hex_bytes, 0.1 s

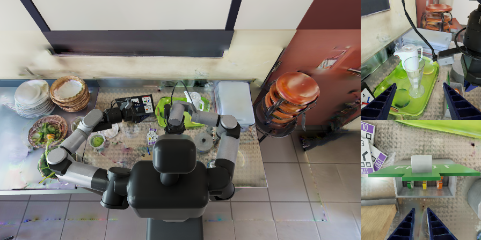R -16 1178 506, -8 100 2, 98 7 21, 20. L -178 1015 602, 89 25 39, 40 0 -92, 72. Camera 1309, 1 88 47, 100 -2 0

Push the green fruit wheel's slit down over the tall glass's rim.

7DA7FF80B7BE7FA7EDCF28008008008008008004CA
